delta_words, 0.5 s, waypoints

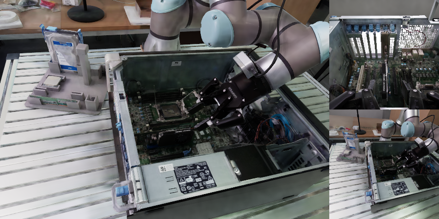R 127 383 342, -73 65 -21, -26 2 97, 48. Camera 512, 9 72 68, 99 -13 0

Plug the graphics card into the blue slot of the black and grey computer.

R right 40 up 53 away 11 tipaway 0 open 1
